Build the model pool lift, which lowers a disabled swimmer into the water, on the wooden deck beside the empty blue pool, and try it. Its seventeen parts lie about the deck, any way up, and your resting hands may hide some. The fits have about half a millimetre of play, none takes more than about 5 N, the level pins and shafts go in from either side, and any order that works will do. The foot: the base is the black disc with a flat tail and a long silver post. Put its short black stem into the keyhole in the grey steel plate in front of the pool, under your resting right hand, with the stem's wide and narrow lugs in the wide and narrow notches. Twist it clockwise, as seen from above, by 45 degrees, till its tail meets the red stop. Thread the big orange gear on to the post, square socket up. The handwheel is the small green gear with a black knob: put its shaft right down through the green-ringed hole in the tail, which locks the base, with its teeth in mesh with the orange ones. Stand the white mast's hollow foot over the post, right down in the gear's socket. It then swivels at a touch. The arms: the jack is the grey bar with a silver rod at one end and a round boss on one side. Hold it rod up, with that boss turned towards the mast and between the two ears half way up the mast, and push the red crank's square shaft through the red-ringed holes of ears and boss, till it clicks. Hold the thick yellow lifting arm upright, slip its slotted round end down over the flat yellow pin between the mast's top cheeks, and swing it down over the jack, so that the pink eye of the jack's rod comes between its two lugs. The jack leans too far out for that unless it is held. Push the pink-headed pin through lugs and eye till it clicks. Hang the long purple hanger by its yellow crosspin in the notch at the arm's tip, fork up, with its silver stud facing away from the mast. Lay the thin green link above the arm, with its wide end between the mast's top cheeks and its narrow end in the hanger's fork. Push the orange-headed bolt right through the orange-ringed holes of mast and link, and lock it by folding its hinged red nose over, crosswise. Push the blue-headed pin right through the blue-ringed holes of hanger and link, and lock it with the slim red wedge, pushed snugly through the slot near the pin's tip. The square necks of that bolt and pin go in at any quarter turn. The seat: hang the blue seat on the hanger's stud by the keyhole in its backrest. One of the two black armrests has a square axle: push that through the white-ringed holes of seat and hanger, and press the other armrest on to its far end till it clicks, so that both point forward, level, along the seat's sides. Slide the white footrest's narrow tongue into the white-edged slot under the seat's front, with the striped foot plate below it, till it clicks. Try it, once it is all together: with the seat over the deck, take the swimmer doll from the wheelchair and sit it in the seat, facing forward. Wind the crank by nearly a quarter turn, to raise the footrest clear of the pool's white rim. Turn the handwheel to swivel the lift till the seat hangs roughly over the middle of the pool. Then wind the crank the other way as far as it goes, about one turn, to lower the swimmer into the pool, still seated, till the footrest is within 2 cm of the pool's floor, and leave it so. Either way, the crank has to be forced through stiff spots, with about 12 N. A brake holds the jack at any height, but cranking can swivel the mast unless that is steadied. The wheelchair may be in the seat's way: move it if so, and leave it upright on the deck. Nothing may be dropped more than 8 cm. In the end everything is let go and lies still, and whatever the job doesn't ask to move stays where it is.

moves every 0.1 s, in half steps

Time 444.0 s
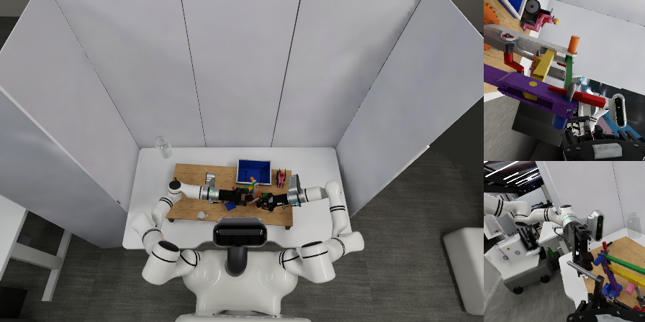C561 R520804361410543496513535593010e600772312 L514792363600507494509407535013e413771322

L480500505
L481500504
L484502504
L486500505
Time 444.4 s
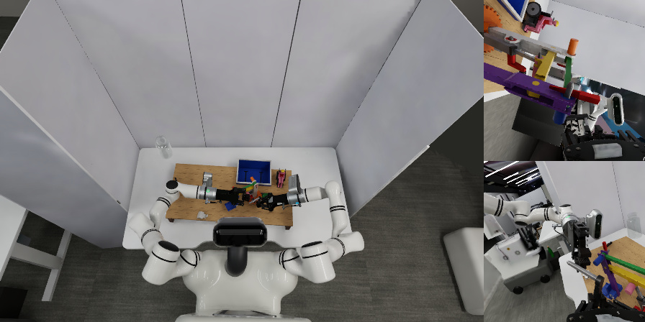C561 R520804361410543496513535593010e600772312 L511792363600507494509407535013e412771322

L486500505
L486500505
L491502503
L494502503
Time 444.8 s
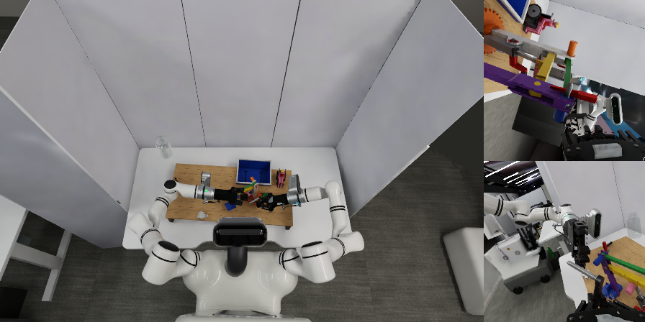C561 R520804361410543496513535593010e600772312 L510792364600507494509407535013e411770321

L497502503
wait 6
L496494501485494498500
L494488503470488498500
L494488503466484499500
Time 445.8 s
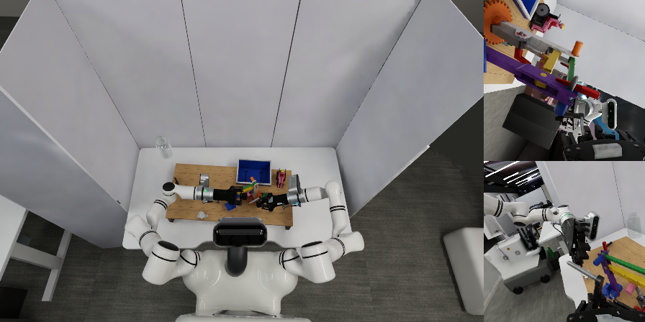C561 R520804361410543496513535593010e600772312 L509790364600505499505413549013e409771318

L493488504466484499500
L493490504466484499509
L493488504466484499509
R499508496487510501490 L491488503466486499506
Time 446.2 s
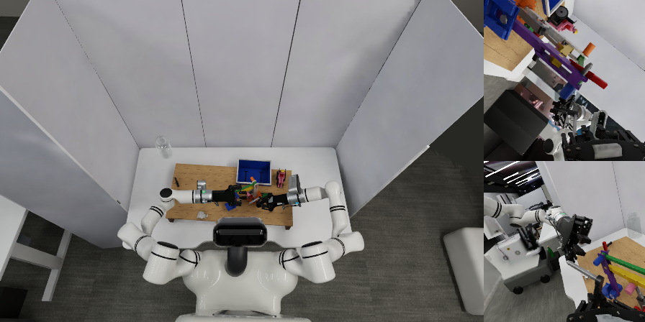C561 R520804360410543496514537592010e600772311 L508788365600505508498428570020e404771312

R499514493474520502490 L491488505466486502500
R499520493470524500490 L493490504466484502500
R499520493472524502490 L493490504466484499500
R497520491472524502490 L491490503466484499500
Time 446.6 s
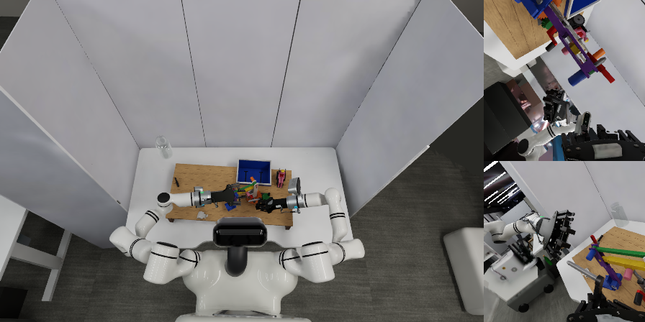C561 R520808359409542503528555579010e600775304 L506785366598508517489449585021e399768307

R495522491470524500490 L493488504466484499500
R492522491472524502490 L493488504466484499500
R489522491472526502490 L493488504467486500500
R488524490470526503490 L491488503467486500500
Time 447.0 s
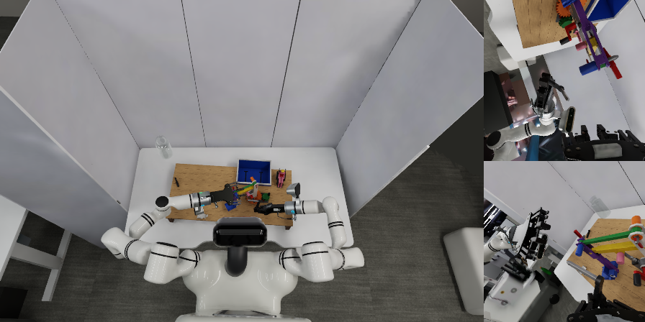C561 R518812357410542510540571558010e599777297 L505782366596513525479472594021e393763304

R486522491472524502490 L491490503465484500500
R485524492472524502490 L494492503465484500500
R485524492472524502490 L493492504467486500500
R485526492472524502490 L493494504467486500500
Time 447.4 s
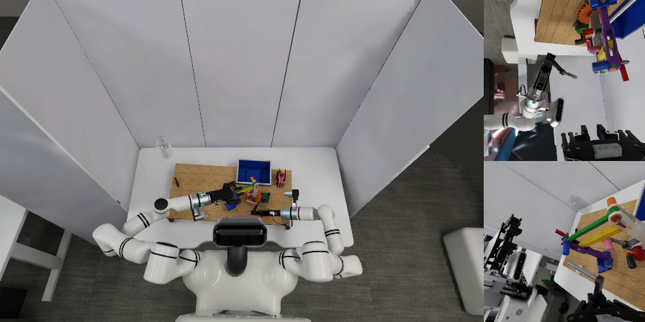C561 R514818355412544516547582534010e596779290 L503781367593520532468497595021e388754305

R483524494472524502490 L494496503467486500500
R482524492472524502490 L494498503467486500500
R482524492472524502490e473516468 L494500503467486500500
R482524492472524502490e470516471 L494504503467486500500
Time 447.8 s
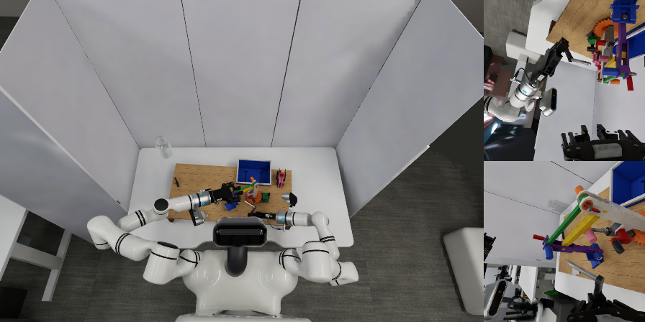C561 R511823354415547521550587506010e592782284 L502781367589528535458521588021e386743309

R479524492473524503490 L494506503466486499500
R478526494473524503490 L494508503466486499500
R478528494472524502490 L496510501467486500500
R476526495472524502490 L496512501467486500500
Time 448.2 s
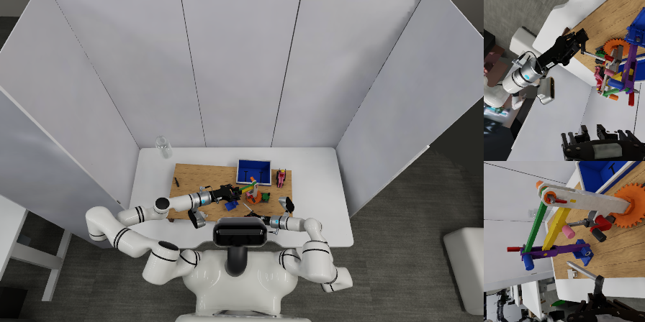C561 R507829352418551525547586479010e587784279 L501783368586537537450543575021e386734314

R475528496472524502490 L496514501466486499500
R470530498472524502490 L496516501466486499500
R469530499472524502490 L496518501467486500500
R467530500473524503490e482506498 L496520501467486500500
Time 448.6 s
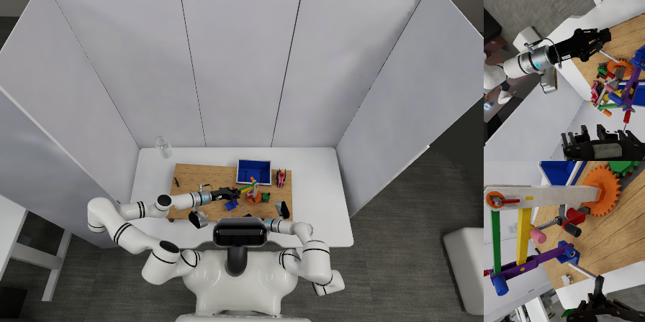C561 R501835351422556528540579453010e580786277 L499787368582545536443560556021e388726319

R466532499473524503490e487504501 L497520500466486499500
R474526508480518499490 L496520501465486500500
R475516518489510500490 L494520503465486500500
R483504514496504501490e509500524 L494518503466486499500
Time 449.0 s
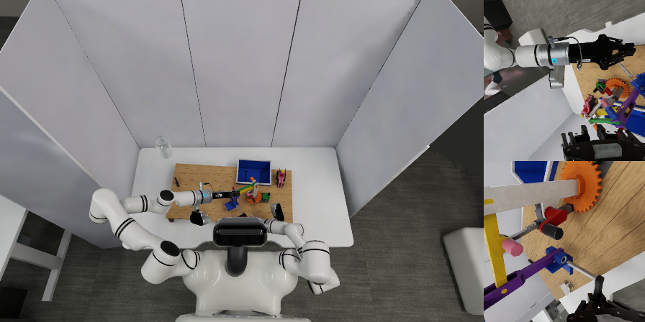C561 R495840353425559529533572439010e578788279 L498792369579553531438572531021e392719324

R494500505e529494519 L496520501467486500500
R504502502 L496520501467488500500
R503502500 L497518500469488499500
L496520501467488500500e514494515
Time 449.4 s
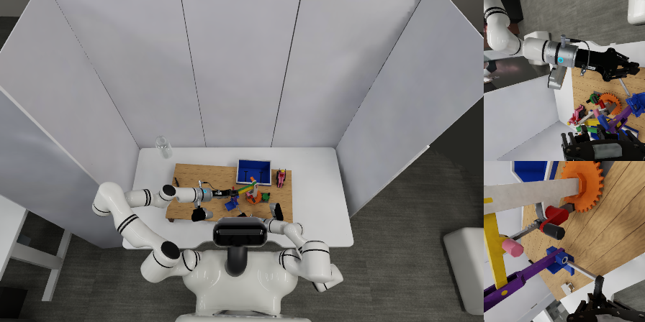C561 R495840353425559529533572439010e581787281 L496796369576560525437578504021e396715328

Re524492514 L497520500466488499500
Re528492515 L499514499484498501500
R506502503 L500512494483494499500
L500514497477490499500
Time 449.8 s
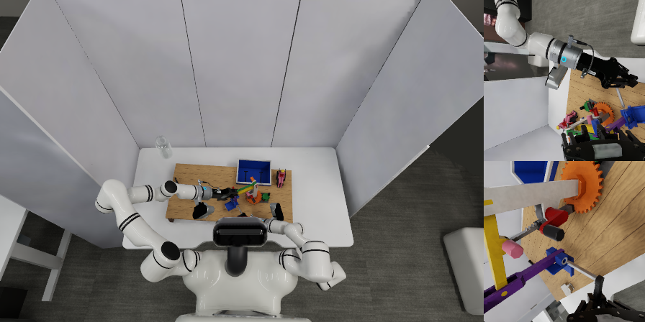C561 R495840353425559529533572439010e584786283 L495800369575564520438577487021e398714330

L500512500479492501500
L503506497489496500500e500512503
Re521492513 L502506496489496500500e494520500
Re521492513 L496514496486496499500
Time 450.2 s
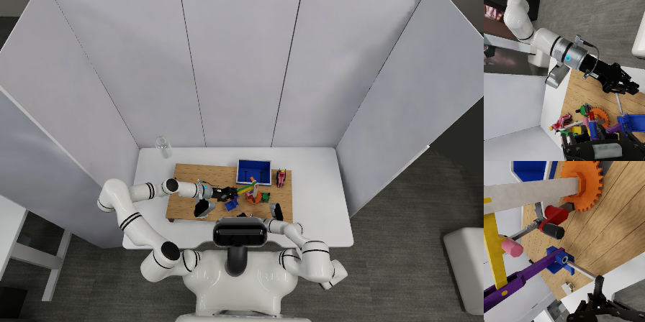C561 R495840353425559529533572439010e585785284 L495801369574565517439575476021e398716331

L499514499483494499500
L500512497482494498500
L502506496490498498500
hold
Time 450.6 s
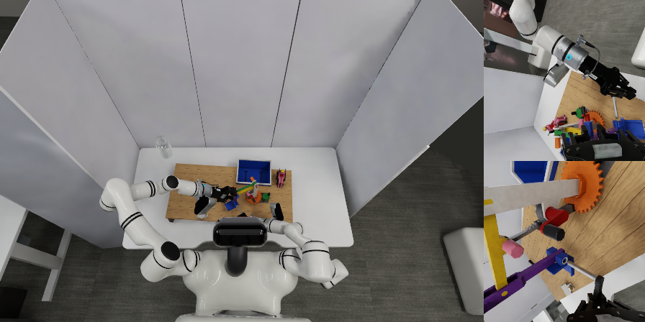C561 R495840353425559529533572439010e586785284 L495803369574566513440573467021e399717332

L503500497
L503500497
L503500497
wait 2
L508508500497498503500
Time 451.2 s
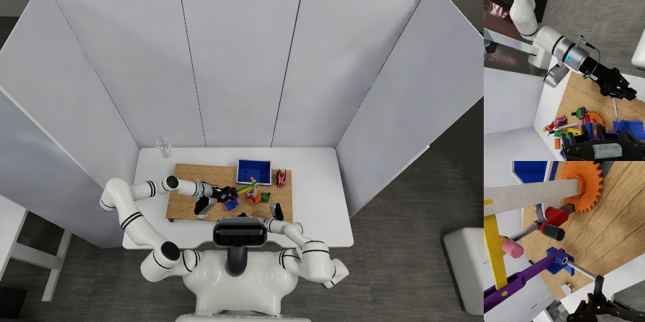C561 R495840353425559529533572439010e586785284 L495804369574567513440573466021e400717333

L515514502496498504500
L517512503498500504500
L513510505
L510510505e504514507
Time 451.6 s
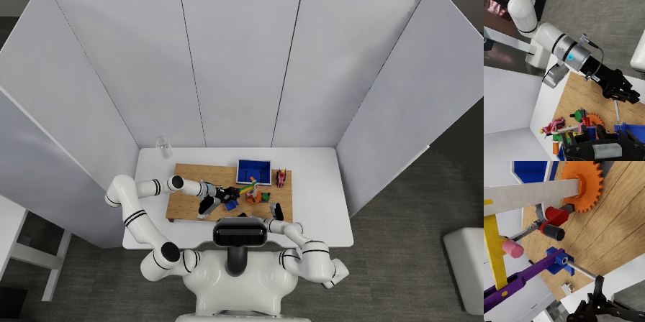C561 R495840353425559529533572439010e586785284 L498806369572568512439571464021e403717336

L507510504e501516504
L504510502500500503500
L504508502
L507506504e501514504
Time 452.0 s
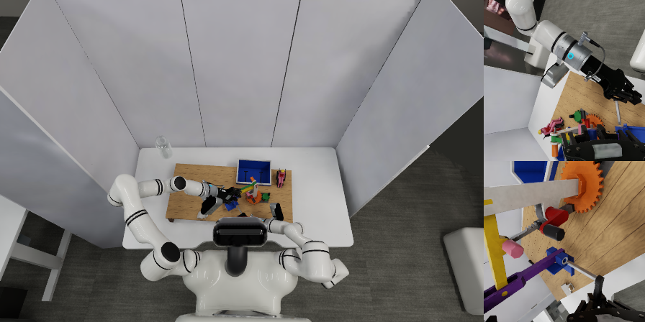C561 R495840353425559529533572439010e586785284 L500807370572569512439570463021e404718337

L506508503e499518501
L501508501503502500494
L501504501500500500494
L500502503500500500481
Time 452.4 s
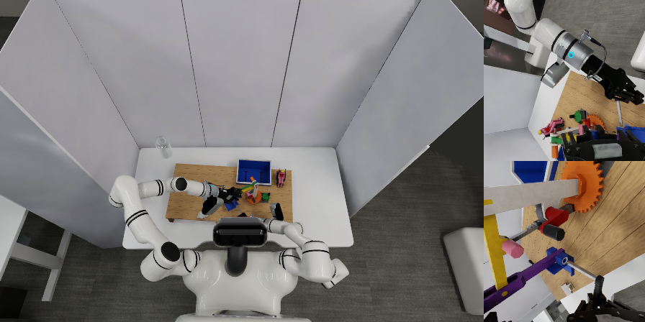C561 R495840353425559529533572439010e586785284 L500808370572569512439570464015e404721337

L499502501500500500484
L499500501500500500487
L499500501501500501487
L499500501501500501487
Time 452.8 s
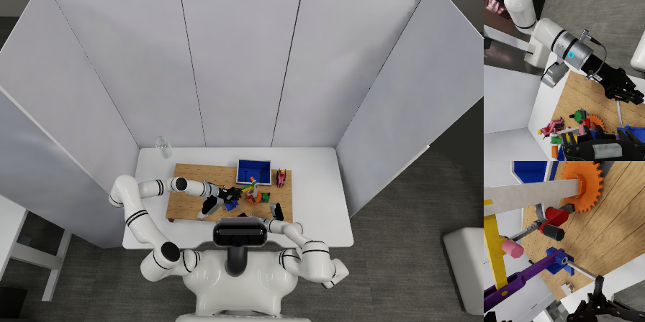C561 R495840353425559529533572439010e586785285 L500808370572569512439570464014e404721337

hold
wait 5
R499498501
R497498506500502500490
R497498508
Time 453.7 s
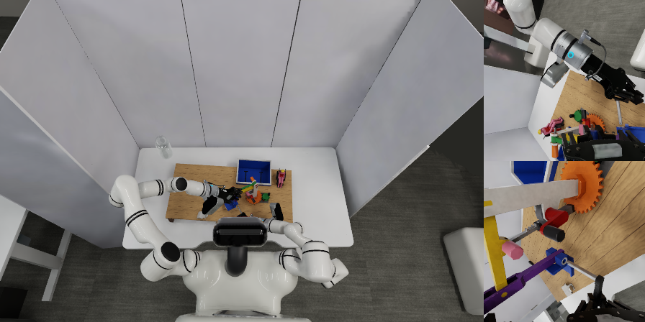C561 R495840354425559529533572438010e586785285 L500808370571569512438570464014e404720337

R494498511
R496498507
R496500507
R495498510e508498520
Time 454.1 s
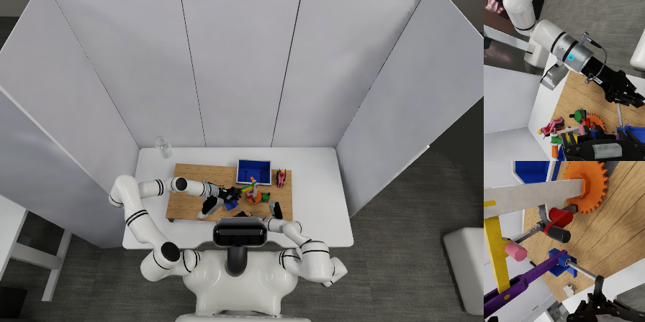C561 R494840355425559529532572438010e585785286 L500808370571569512438570464014e404720337

R495498510e511496520
R497500508
R497502508
R496500507
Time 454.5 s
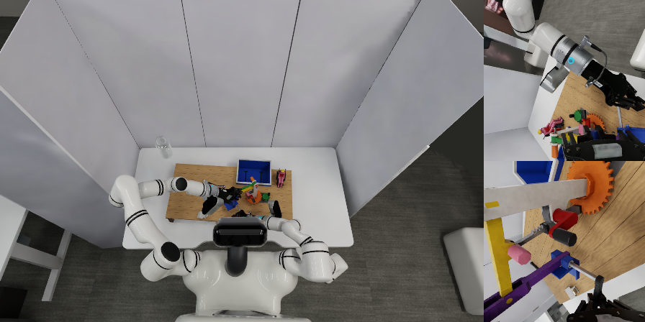C561 R493840357425559529533572439010e586785289 L500808370571569513438570464014e404720337

R498498504
hold
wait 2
R497500506
R495500510
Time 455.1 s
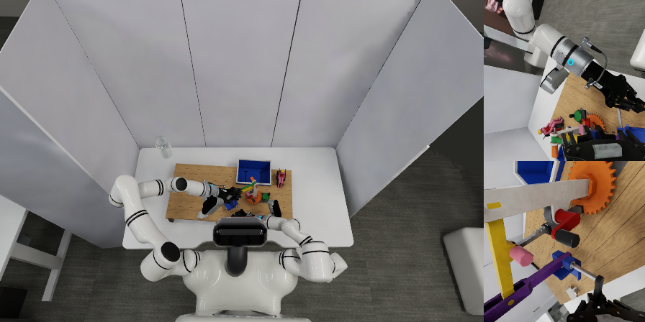C561 R493839358425559529533572438010e586785290 L500808370571569513438570464014e404720337

R494500511
R493500510
R493500510
R494500511e505496520
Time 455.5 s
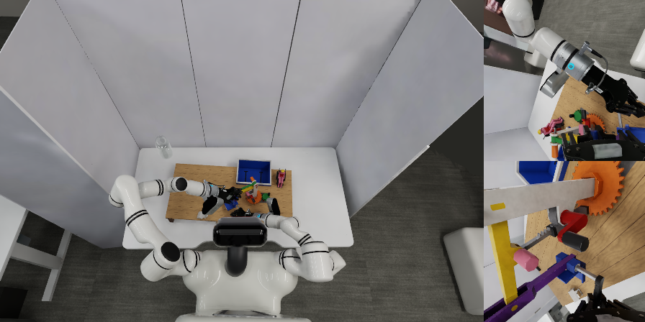C561 R491839360425559530532572438010e585786292 L500808370571569513438570464014e404720337

R494500511e506496521
R495500510
R495500510
R494500511
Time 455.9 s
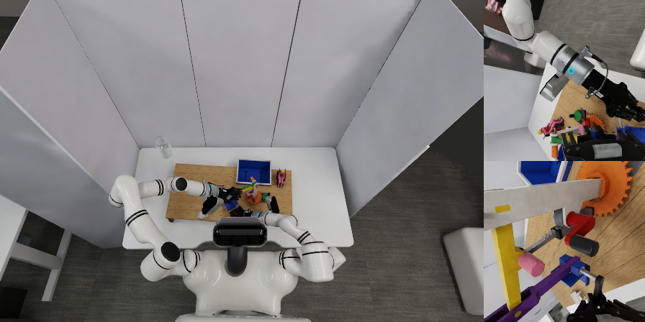C561 R490840362425559529533572439010e585785295 L500808370571569513438570464014e404720337

R492498512
R493498510
R493500510
R493500510e503494521
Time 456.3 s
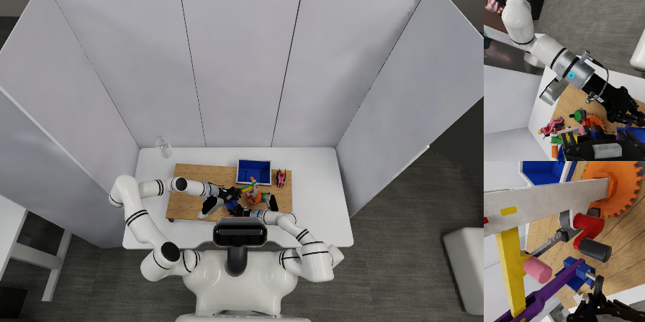C561 R489839364425559530532572438010e585785298 L500808370571569513438570464014e404720337

R493498510e506494521
R497500511
R494500511
R494500511
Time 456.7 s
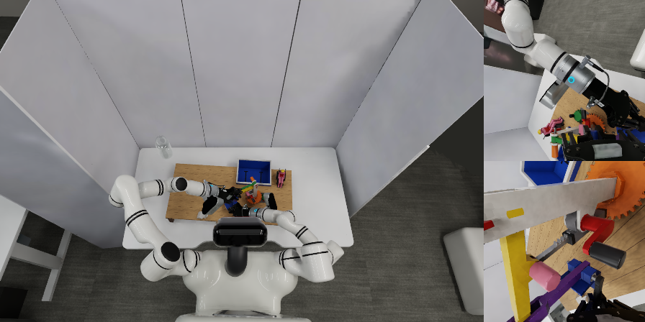C561 R488839366425559529533572438010e585785301 L500808370571569513438570464014e404720337

R494498511
R494498511
R493500510
R494500508e504494519
